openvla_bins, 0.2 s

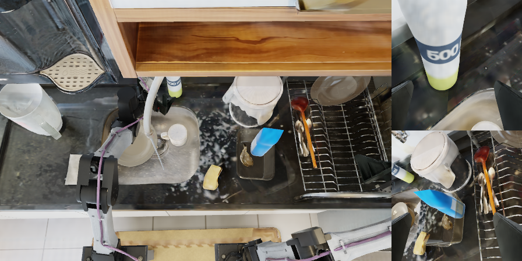R 459 78 773, -16 -80 58, 85 19 50, 87. L -117 -147 1116, 64 -62 46, 76 59 -26, 86. Camera 1291, 0 -36 -93

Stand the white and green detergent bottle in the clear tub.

128 128 128 128 128 128 254 126 125 128 128 128 127 255
